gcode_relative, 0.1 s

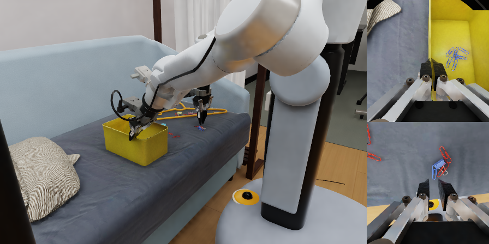R 373 -33 41, 1 1 -100, -16 -99 -1, 15. L 430 307 88, 59 -1 -81, -2 -100 0, 3. Camera -156 846 484, 53 -75 -40, -82 -58 0

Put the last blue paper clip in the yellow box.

T1 G91 G1 X-0.1 Y0.8 Z0.1
T2 G91 G1 X0.0 Y0.0 Z0.0 A0.0 B0.0 C0.0 S0.0
